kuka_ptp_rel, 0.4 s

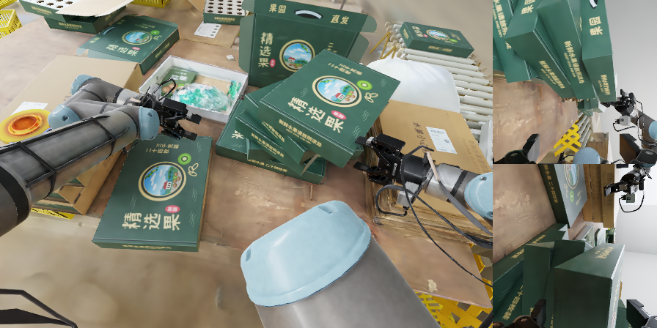R joints 15 -117 130 -64 -28 -49, 404 -391 306, 77 52 -37, 24 30 92, 88. L joints 75 -65 95 -110 -164 -162, 550 27 279, -30 -91 -27, -21 -21 95, 87. Camera 77 3 767, 56 -16 -81, -16 -98 8

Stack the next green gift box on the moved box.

R: PTP_REL {A1 1.20, A2 2.50, A3 -0.65, A4 -5.33, A5 1.34, A6 4.13}
R: GRIP(87.3)
L: PTP_REL {A1 -1.16, A2 1.73, A3 -3.17, A4 0.51, A5 0.22, A6 -0.99}
L: GRIP(87.6)
